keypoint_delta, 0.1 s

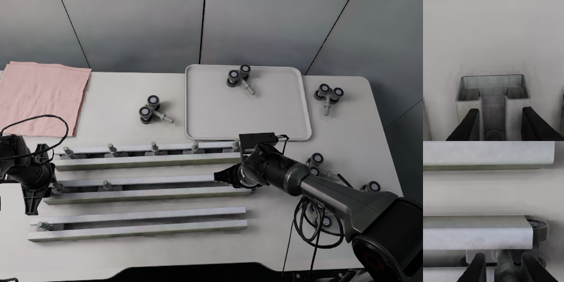R 150 776 256, 2 98 18, 100 -3 8, 24. L -334 789 225, 0 100 0, -6 0 100, 30. Camera 843, 8 90 42, 100 -9 0

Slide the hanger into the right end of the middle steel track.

R477501497491500500509500501 L500511498502501499503499490
